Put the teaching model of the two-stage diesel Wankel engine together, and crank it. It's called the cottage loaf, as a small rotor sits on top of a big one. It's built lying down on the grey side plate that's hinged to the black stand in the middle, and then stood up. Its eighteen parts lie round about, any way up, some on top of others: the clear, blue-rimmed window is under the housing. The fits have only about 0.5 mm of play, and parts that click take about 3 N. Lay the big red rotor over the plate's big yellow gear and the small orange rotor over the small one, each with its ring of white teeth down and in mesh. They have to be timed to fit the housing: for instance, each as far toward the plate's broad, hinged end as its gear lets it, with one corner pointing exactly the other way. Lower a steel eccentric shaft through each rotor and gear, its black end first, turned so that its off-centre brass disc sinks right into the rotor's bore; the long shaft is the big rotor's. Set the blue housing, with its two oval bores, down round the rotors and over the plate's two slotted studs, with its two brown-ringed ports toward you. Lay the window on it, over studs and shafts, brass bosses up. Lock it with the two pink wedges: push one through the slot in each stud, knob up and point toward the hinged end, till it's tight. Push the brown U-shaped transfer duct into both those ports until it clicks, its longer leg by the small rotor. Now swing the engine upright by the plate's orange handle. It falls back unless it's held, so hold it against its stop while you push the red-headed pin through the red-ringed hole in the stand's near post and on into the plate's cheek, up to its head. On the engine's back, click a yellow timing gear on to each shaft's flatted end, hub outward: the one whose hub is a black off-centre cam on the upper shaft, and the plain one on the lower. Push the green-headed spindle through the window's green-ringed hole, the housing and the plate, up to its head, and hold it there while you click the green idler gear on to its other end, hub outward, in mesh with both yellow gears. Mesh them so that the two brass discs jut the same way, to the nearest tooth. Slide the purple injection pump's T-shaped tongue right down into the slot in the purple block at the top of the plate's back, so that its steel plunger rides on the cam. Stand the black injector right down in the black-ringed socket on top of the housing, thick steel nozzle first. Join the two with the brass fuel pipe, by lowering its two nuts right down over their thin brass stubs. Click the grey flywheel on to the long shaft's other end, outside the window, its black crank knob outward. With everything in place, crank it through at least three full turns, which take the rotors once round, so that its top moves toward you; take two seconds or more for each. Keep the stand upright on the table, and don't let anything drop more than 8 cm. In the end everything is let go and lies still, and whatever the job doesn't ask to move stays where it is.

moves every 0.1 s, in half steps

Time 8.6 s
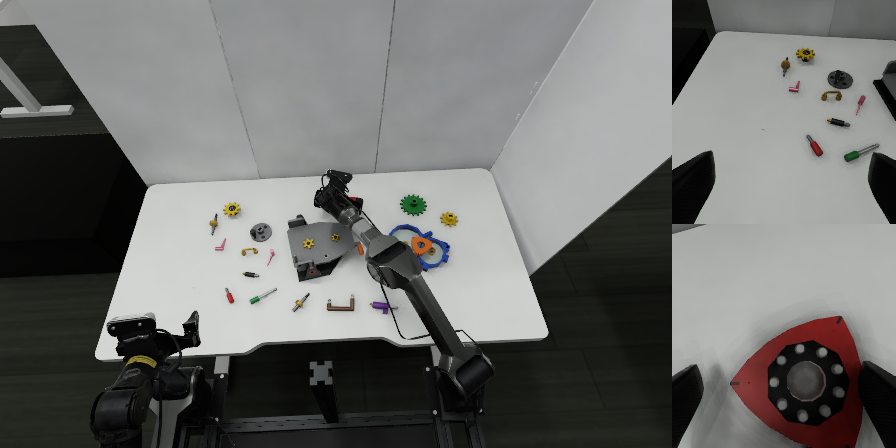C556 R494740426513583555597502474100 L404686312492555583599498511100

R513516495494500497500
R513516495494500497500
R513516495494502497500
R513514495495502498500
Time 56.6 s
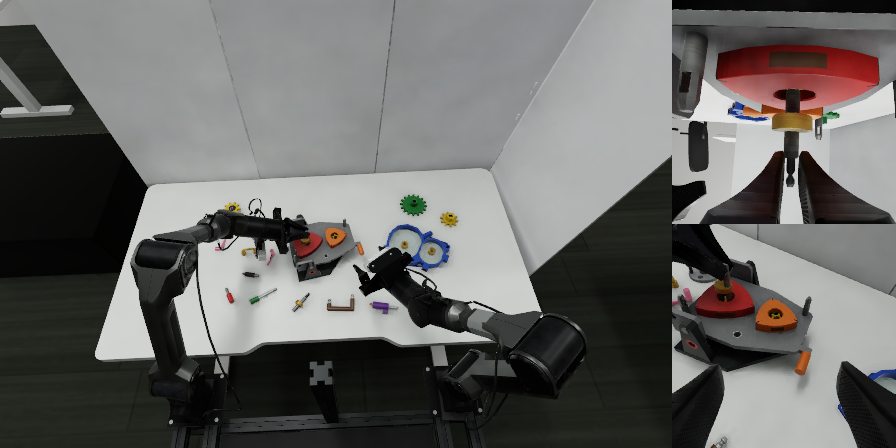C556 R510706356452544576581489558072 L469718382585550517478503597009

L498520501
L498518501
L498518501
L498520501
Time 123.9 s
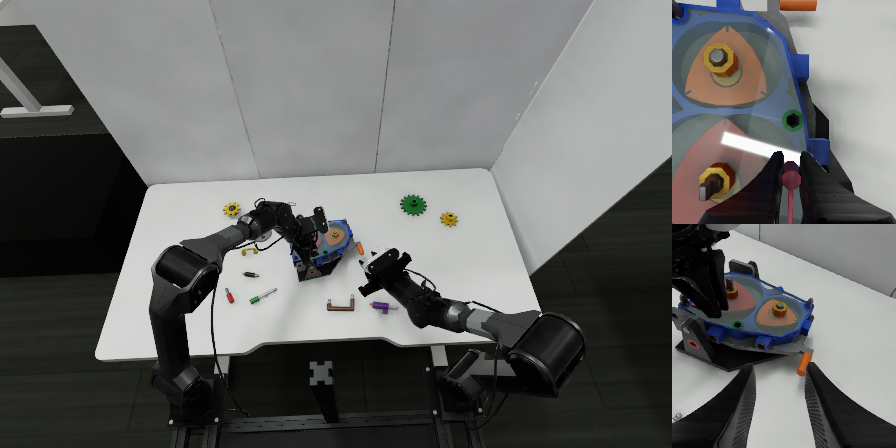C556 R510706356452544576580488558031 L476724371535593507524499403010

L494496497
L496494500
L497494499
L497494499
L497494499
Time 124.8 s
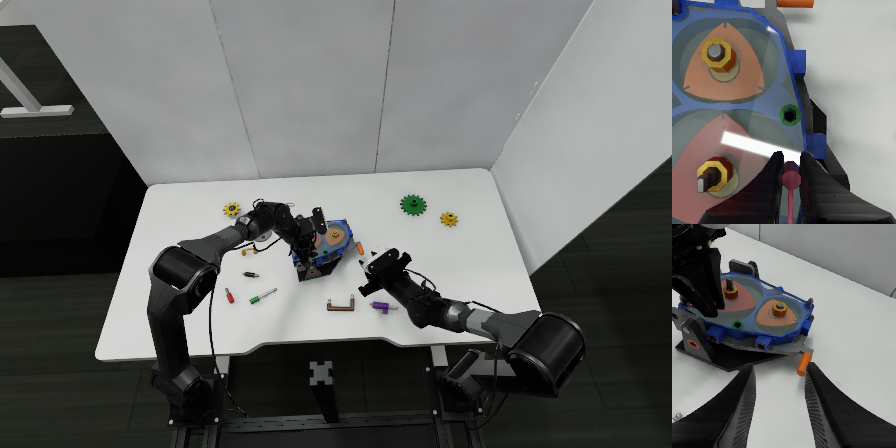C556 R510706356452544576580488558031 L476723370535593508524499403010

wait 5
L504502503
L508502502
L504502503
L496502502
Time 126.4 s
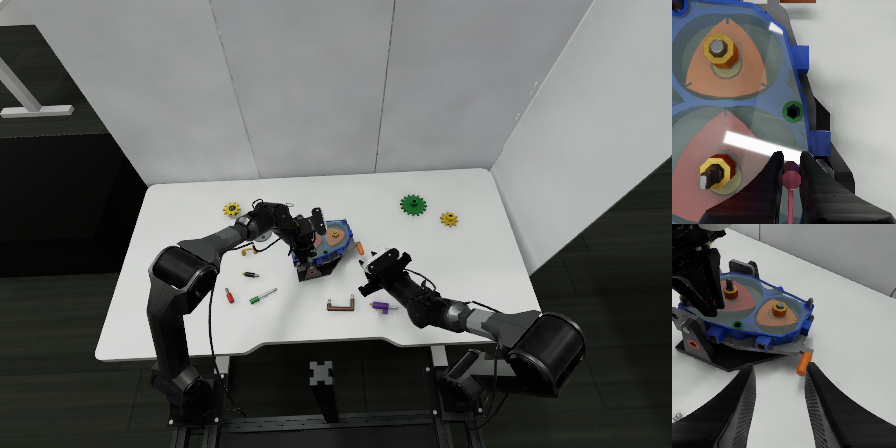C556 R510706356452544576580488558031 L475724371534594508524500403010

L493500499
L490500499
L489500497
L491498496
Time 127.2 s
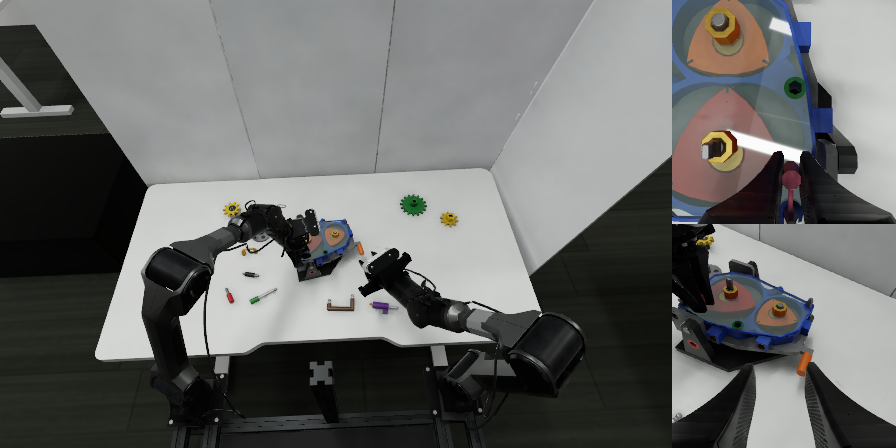C556 R510706356452544576580488558031 L470724370534594508524500403010

L486500496
L488500495
L488500495
L486500496
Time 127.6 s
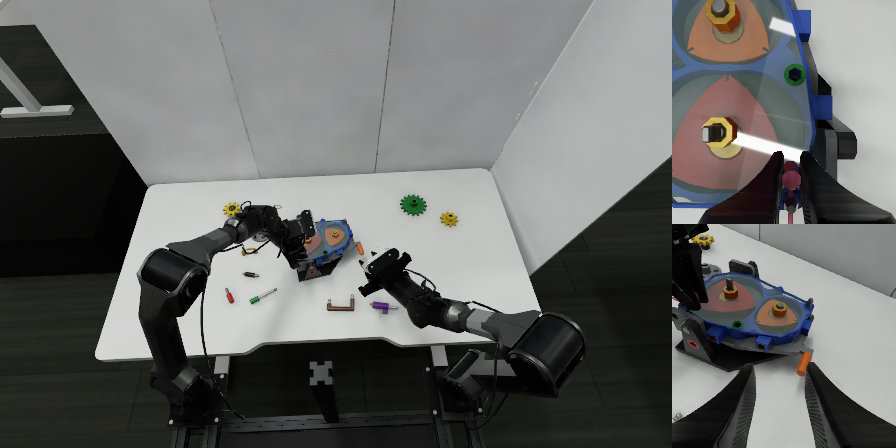C556 R510706356452544576580488558031 L468724369534594508524500403010

L489500497
L494500497
L495502498
L495502498
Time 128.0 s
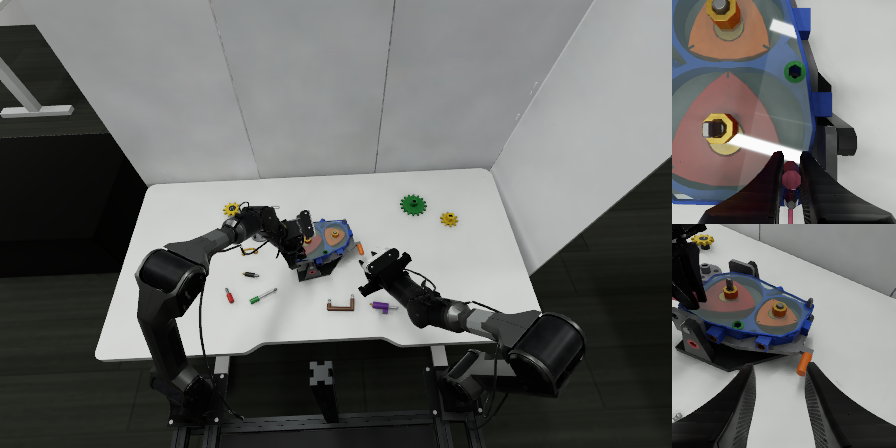C556 R510706356452544576580488558031 L468724369535593509524500403010

L495500498
L495500498
L495502498
L496502497
L496500497
L496500497
L496502497
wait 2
L498500501
L500500500
L500500500500500500514
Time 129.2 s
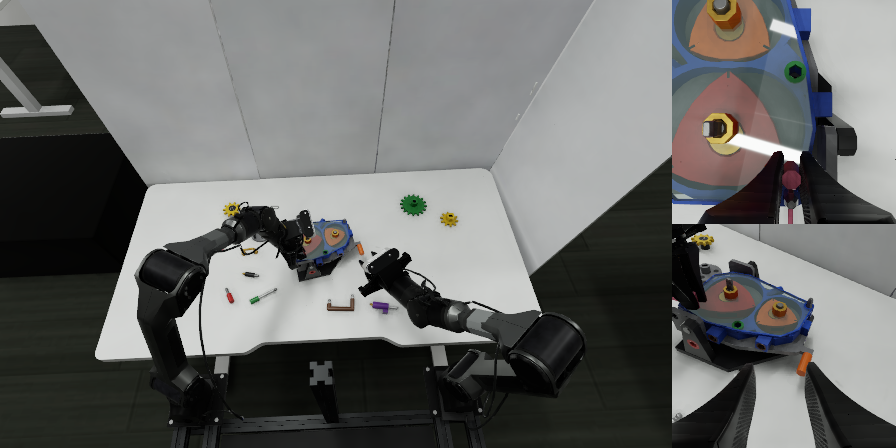C556 R510706356452544576580488558031 L468724369536593509524500403012

L500500500500500500512
L500500500500500500509
L510498497
L512498496
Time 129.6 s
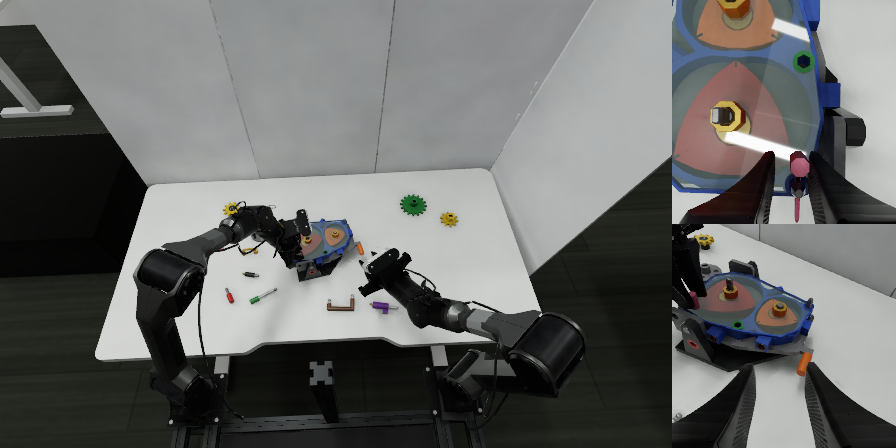C556 R510706356452544576580488558031 L466724370535593509525500403021

L512498496
L502478495
L490456494
L458454511495484503500
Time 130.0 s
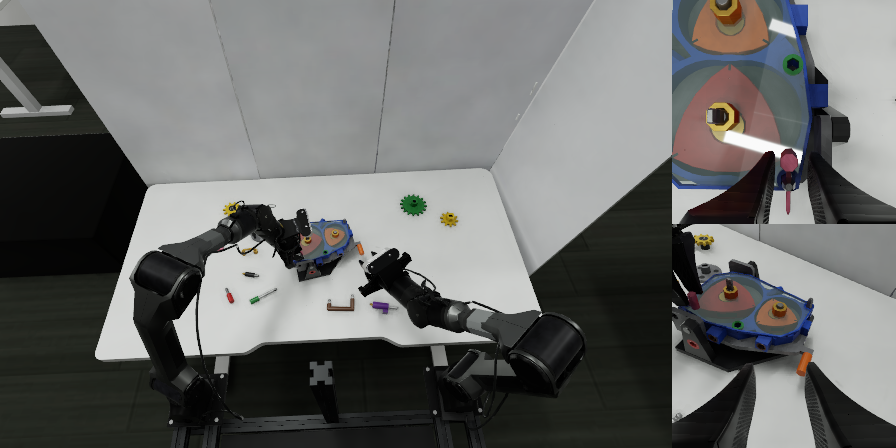C556 R510706356452544576580488558031 L466722368535593508524500403021

L432462530491466505500
L404490549489446508500
L389512560485436510500
L380524560485430510508
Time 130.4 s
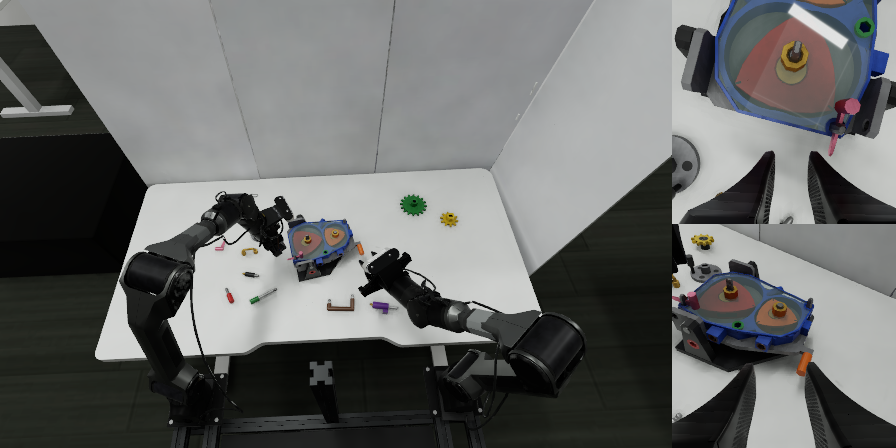C556 R510706356452544576580488558031 L453719374529595511546496412021

L377534555483426511508
L373538548483426511508
L372538541485426510505
L371536535485426510506
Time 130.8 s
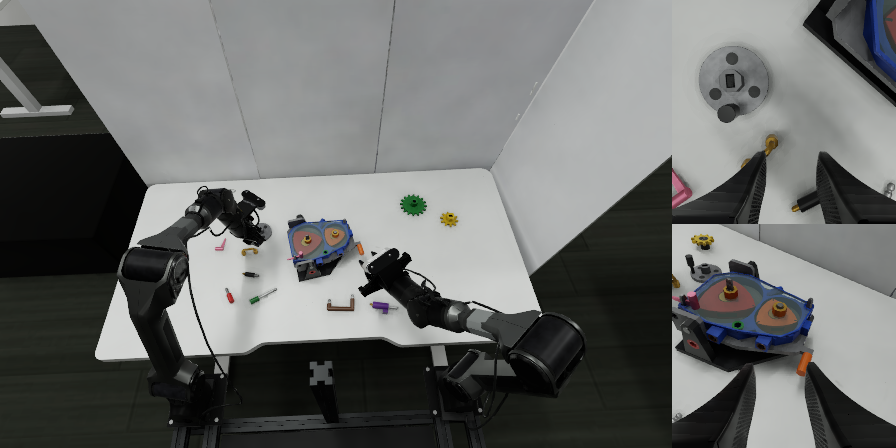C556 R510706356452544576580488558031 L430725383516598512582493443033

L368534530487426509505
L375532522488432511506
L381530516490436510505
L397524510491446509500
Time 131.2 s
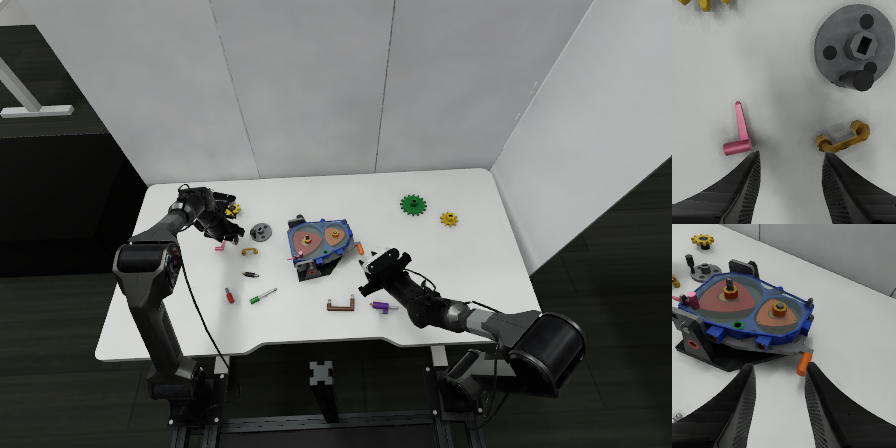C556 R510706356452544576580488558031 L411730386507599509597496478040

L408522506493452508500
L441514504496470505500
L471508504498484501500
L489504506500494500500
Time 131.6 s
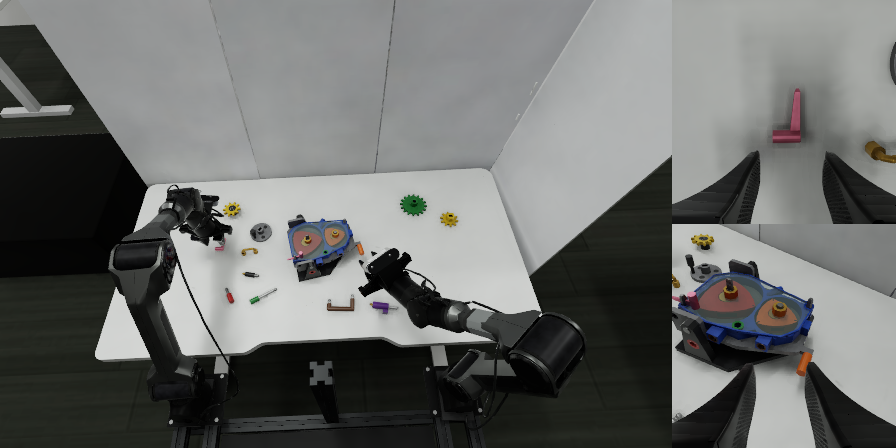C556 R510706356452544576580488558031 L401731386502600507600498494040

L494504506
L497504506
L497504506
L496502505
L497502504
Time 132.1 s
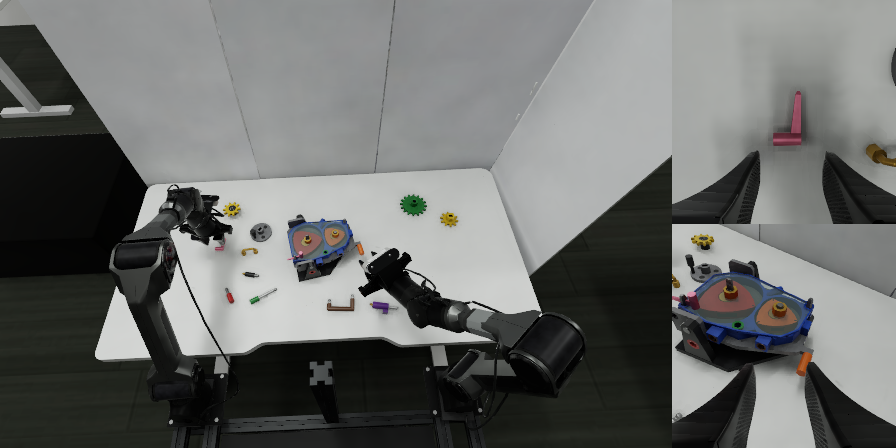C556 R510706356452544576580488558031 L401732387502600507600498495040

hold
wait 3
L498518501
L498532501
L500536500
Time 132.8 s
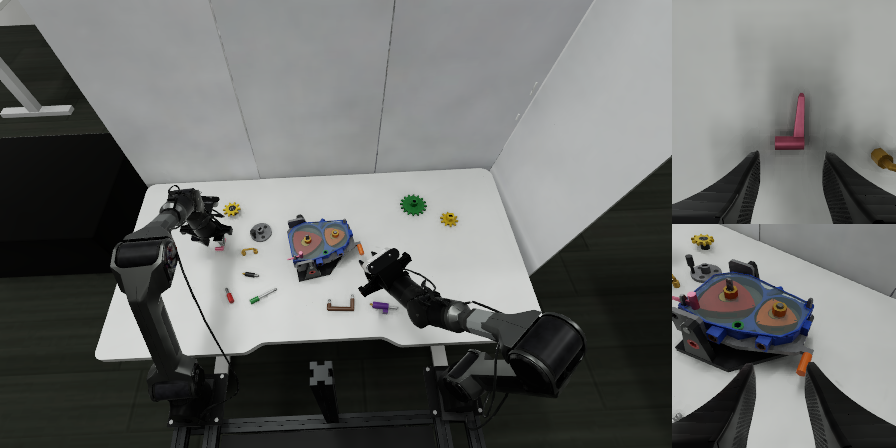C556 R510706356452544576580488558031 L401734387502600507600498495040

L500536500500498500500
L502534499
L502530499
L501528497
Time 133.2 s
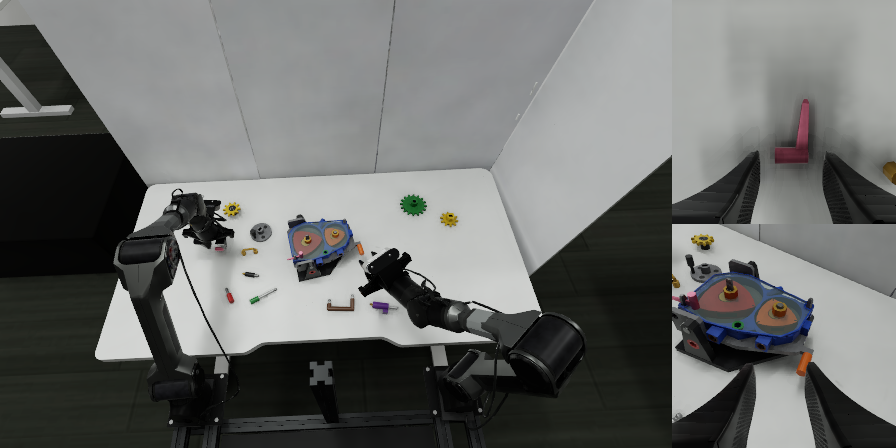C556 R510706356452544576580488558031 L401739387502600507600498496040

L501524497
L501520497
L501520497
L501522497
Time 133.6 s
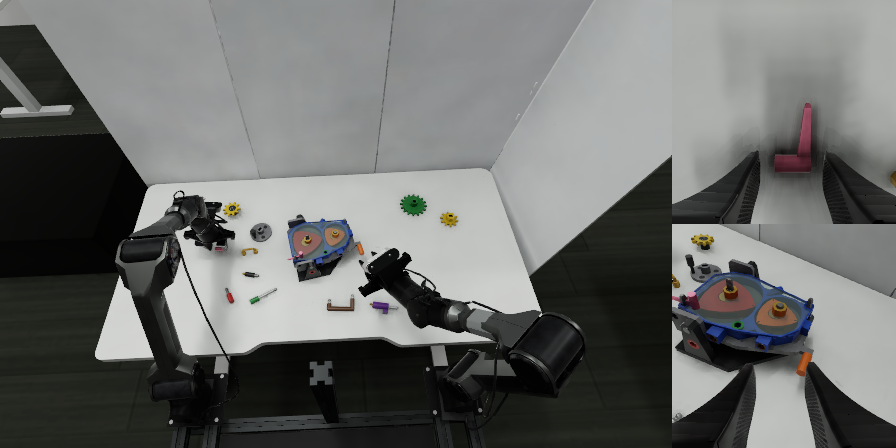C556 R510706356452544576580488558031 L401741387502600507600498496040

L503518496
L503514496
L503508496498500501493
L503506496500500500493
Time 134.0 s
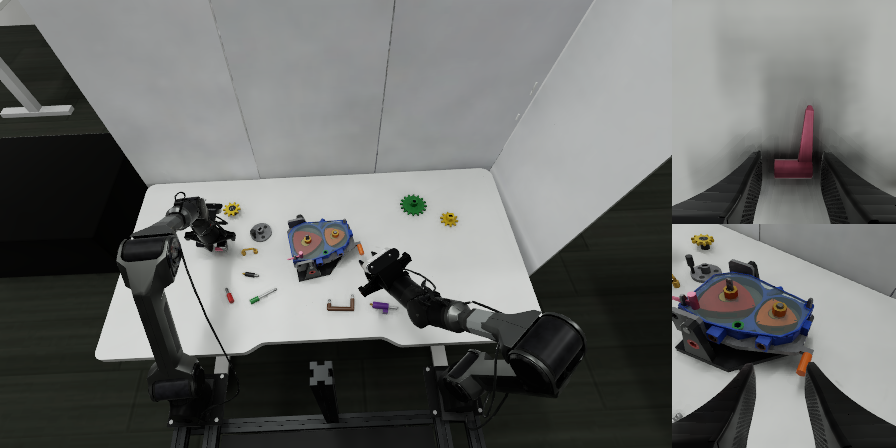C556 R510706356452544576580488558031 L401743387502600506600498497036

L503506496
L503504496
L503504496
hold
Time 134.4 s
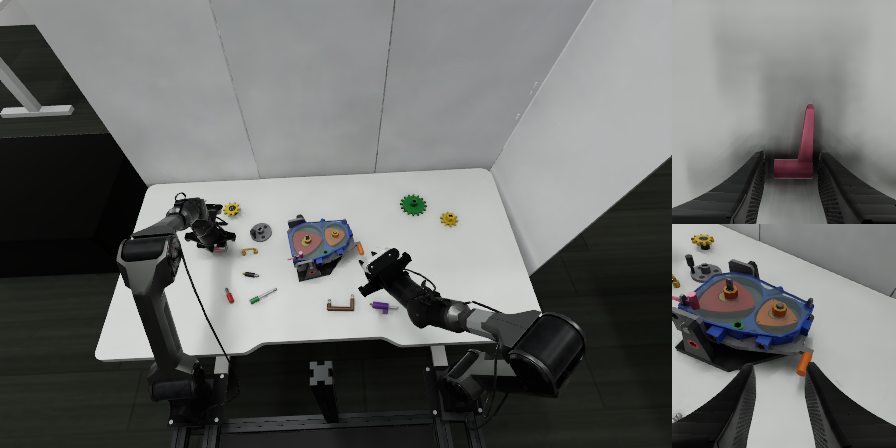C556 R510706356452544576580488558031 L401743387502600506600498497034

L502502499500502500467
L502502499500502500467
L501502497498500501478
L499502498498500501478
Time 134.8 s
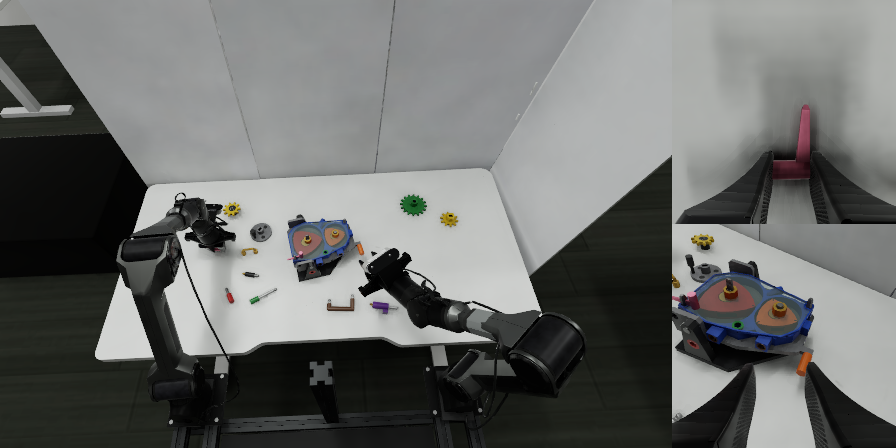C556 R510706356452544576580488558031 L401743387502600507600498497023

L499502498500500500478
hold
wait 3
R488482502499504514500 L506480499500502500490
R475466504497510529500 L513460502502506499490
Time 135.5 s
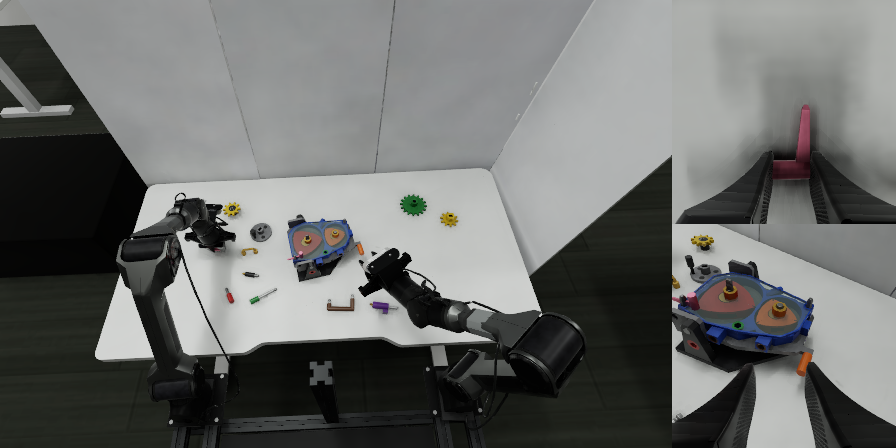C556 R509706355451543576581491558031 L401743387502600507600498497023

R464444506496516548496 L539440504506518494490
R456428508496518559500 L562420510510528490490
R454418507494520569495 L593416513517542484490
R452412503492520575500 L614418514520550482490
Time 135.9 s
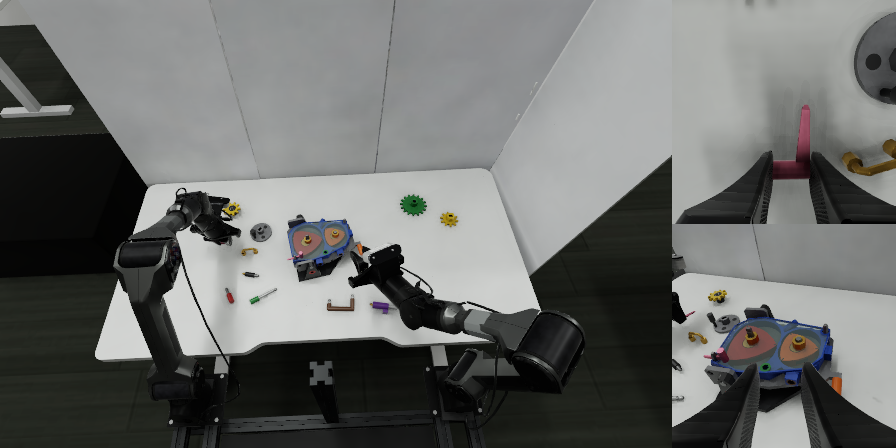C556 R503696356448530580586519548025 L410733388508599512598494480023

R456412499489520576500 L626418510525556482490
R461414496485518578500 L629420503526558481490
R469424494484516572495 L627420495528558480490
R473432492484514568495 L625420492528556480490
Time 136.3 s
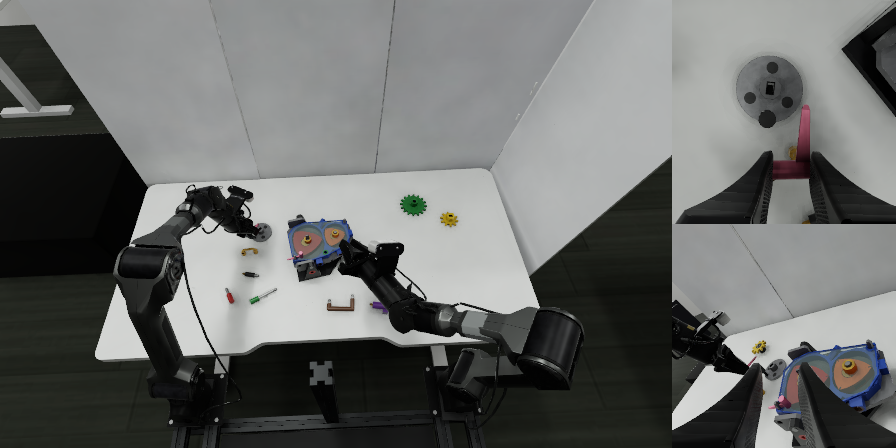C556 R496684355448516584575556536021 L430722387524595519585489449023

R479442491486512558500 L621416489531556481490
R483448489487510552500 L621414485533554482490
R489464492493506533500 L617412478535554481490
R494478497499502519500 L616410474538554482490
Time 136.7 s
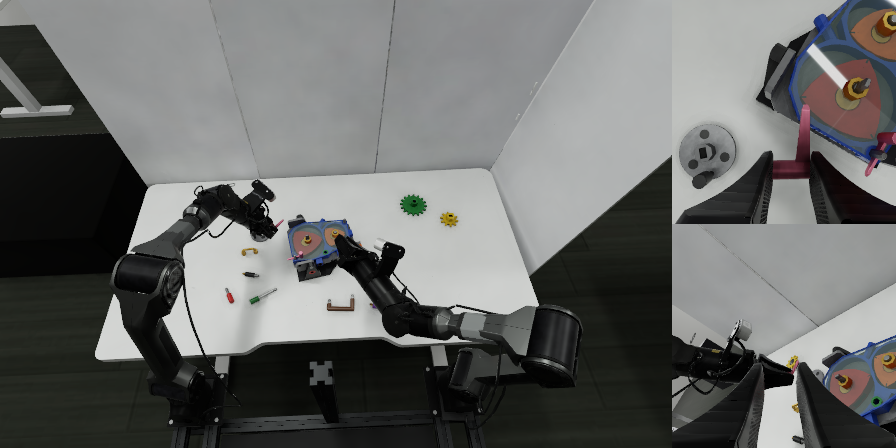C556 R494678354450509586560575528020 L449711384540589524564492424023

R496486500502500508500 L613406469538552482490
R493488499 L612404463540552481490
R493490499 L606402456540550481490
R493492499 L603402451541550480490
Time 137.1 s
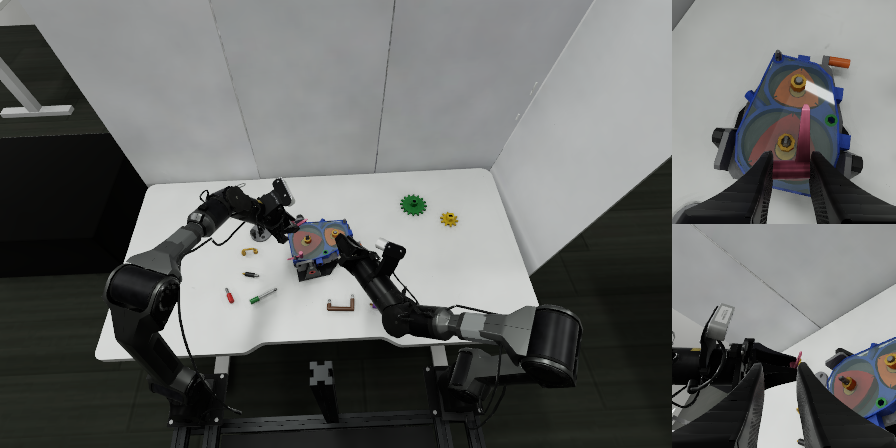C556 R495677354450507586559576527020 L466698377555579526538504408023

R493492499 L593404450539546479490
R495494498 L584408450537542480490
R496498500 L570418453533534482490
L560424456530530484490
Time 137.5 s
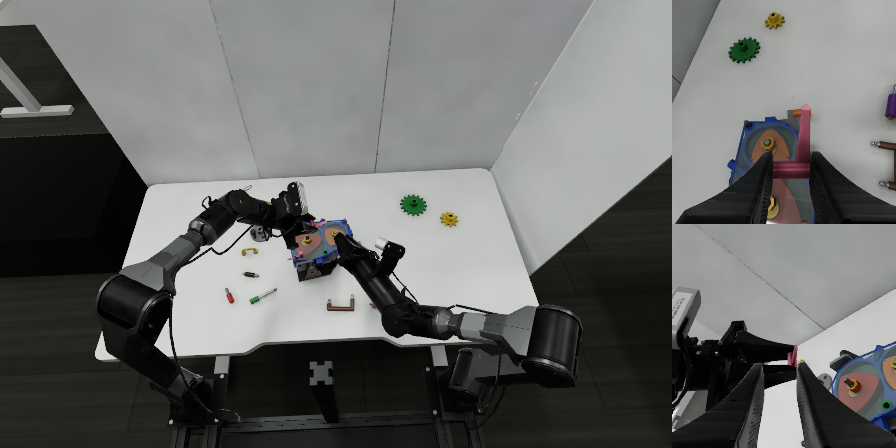C556 R494676354450506586558576528020 L478688369567570525519517403023

L539446472519518490490
L520462487511508492490
L509474495506502494490
L506478499504500495490
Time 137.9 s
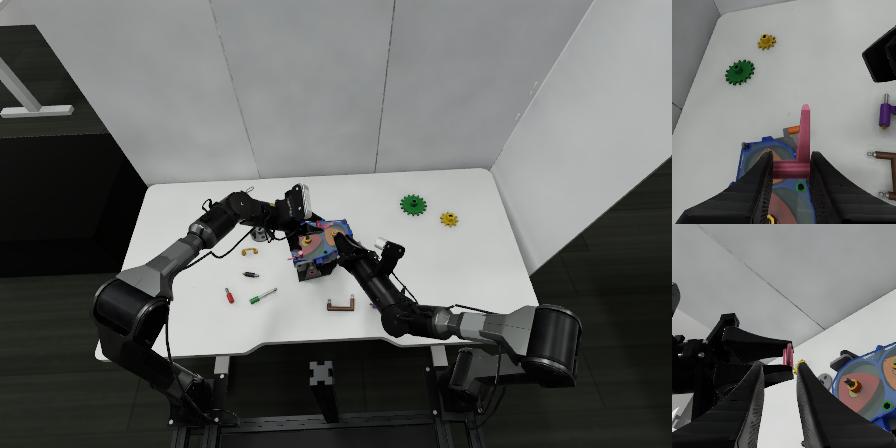C556 R494676354450506586558576528020 L482684366571566525512523403023

L506478499503500494490
L506478499503500494490
L506482499
L504488500
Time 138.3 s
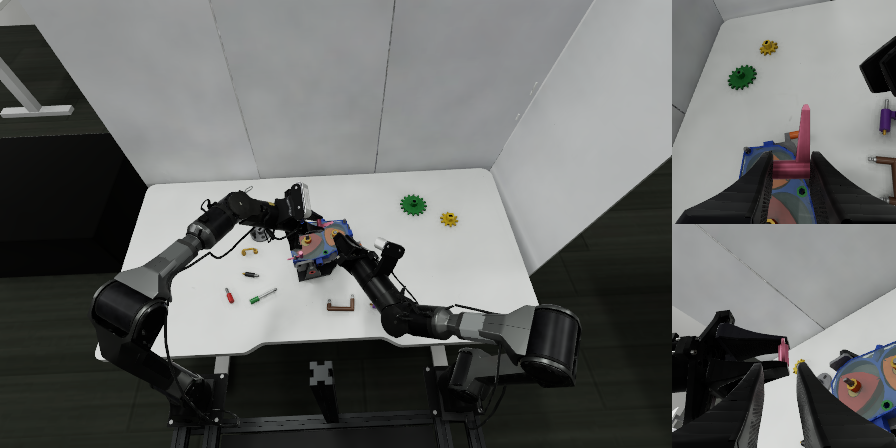C556 R494676354450506586558576528020 L482682366572564525513524404023

L503492501
L500496500
hold
hold
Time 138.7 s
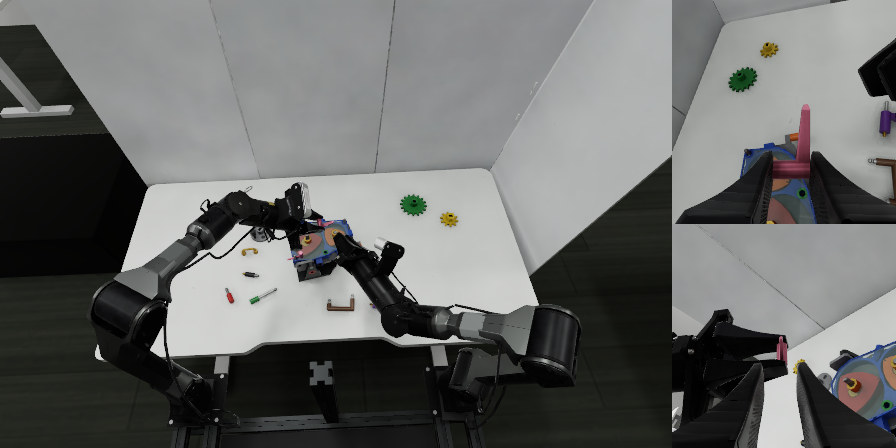C556 R494676354450506586558576528020 L482681366573564525512524404023

hold
hold
R493500513
R486500525497500499500
R481502533
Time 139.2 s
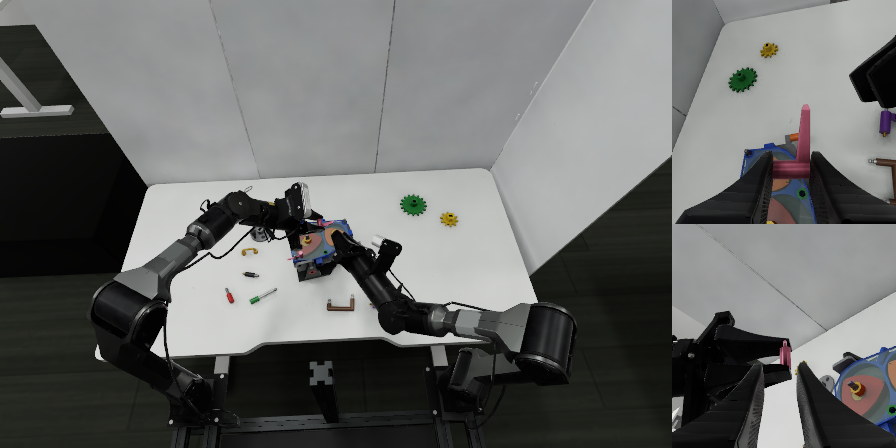C556 R492676356450506586558576529020 L482681366573564525512524404023

R481506533
R486510524496496497500
R487508518496496497500
R489508517
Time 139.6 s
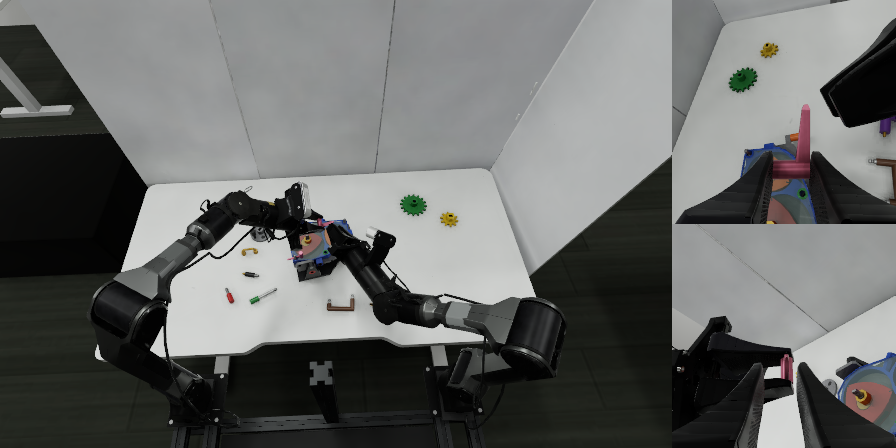C556 R489676360449506586558576529020 L482681366573564526512524404023

R491508516
R491508516
R493508513496498497500
R493508513
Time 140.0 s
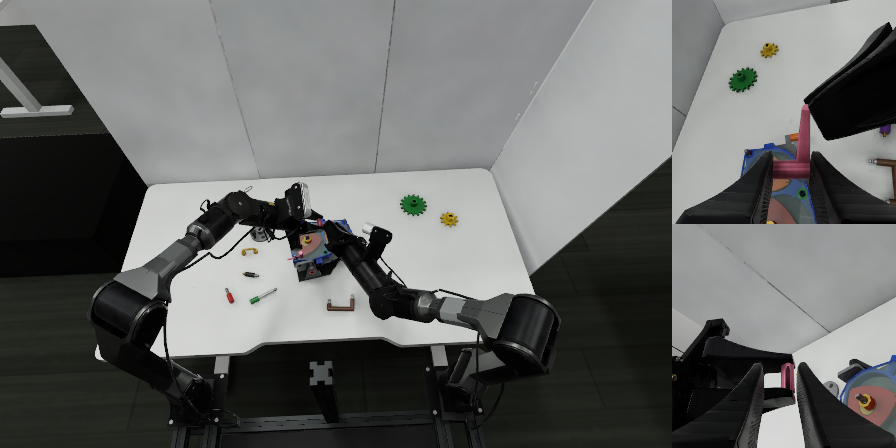C556 R488676363449506586558576529020 L482681366573564526512524404023

R493508513
R496508509
R498506505
R500506504496500497492
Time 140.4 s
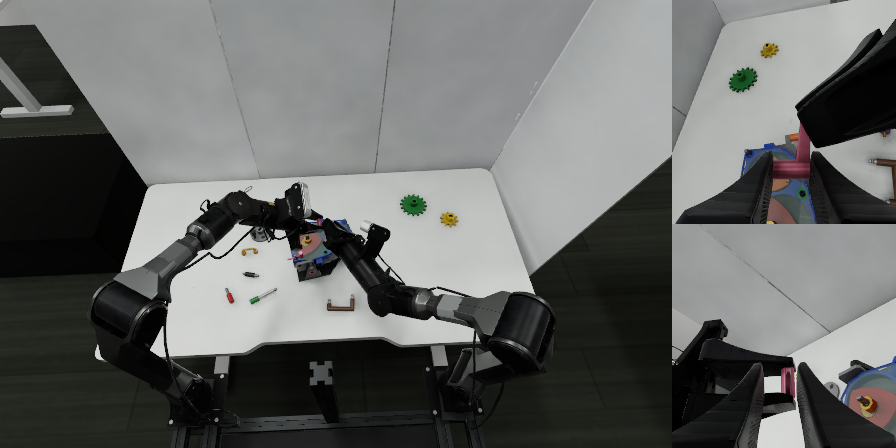C556 R487676364448507585558576529018 L482681366573564526512524404023

R501506502496500497492
R501508502
R501506502
R503506501
